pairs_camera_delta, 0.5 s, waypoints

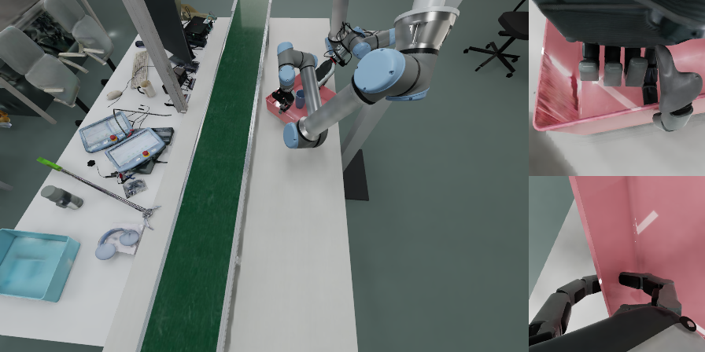R 376 -595 1458, 20 6 98, -76 64 12, 5, tips 17 127 186, 20 148 183, 5 133 125, -17 130 124, -39 129 119. L 101 -393 1355, -48 64 60, 41 -43 80, 8, tips -27 119 191, -26 144 188, -13 128 130, 9 128 128, 30 129 121. Camera 1105, 0 -45 -89

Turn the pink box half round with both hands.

R: position x=-86 y=-58 z=+17 rotation rx=-0.1 ry=-14.1 rz=-28.4 grip=-5 index index_x=+0 index_y=+0 index_z=+0 | L: position x=+71 y=+38 z=-32 rotation rx=+0.0 ry=-14.4 rz=-27.9 grip=-8 thumb thumb_x=+0 thumb_y=-1 thumb_z=+0 index index_x=+0 index_y=+0 index_z=+0 middle middle_x=+0 middle_y=+0 middle_z=+0
